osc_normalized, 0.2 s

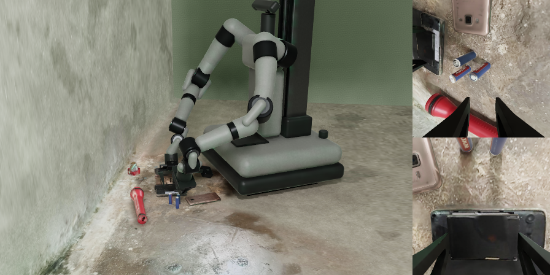R 412 32 36, 7 33 -94, 98 -21 0, 68. L 424 208 100, 1 -48 -88, -5 88 -48, 26. Camera 839 1715 882, -30 -89 -34, -95 32 0

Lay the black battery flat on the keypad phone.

[-0.002, -0.004, 0.000, -0.004, 0.002, 0.003, -0.28, 0.010, 0.007, 0.009, -0.016, -0.021, -0.020, 0.41]
